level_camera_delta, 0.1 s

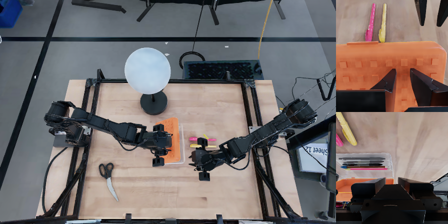R 99 934 181, -68 74 2, -1 2 -100, 25. L -3 908 234, 64 77 2, 1 1 -100, 17. Camera 1033, -1 91 41, 100 1 0

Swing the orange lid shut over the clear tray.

R559474499500500500501 L524521500500500512501
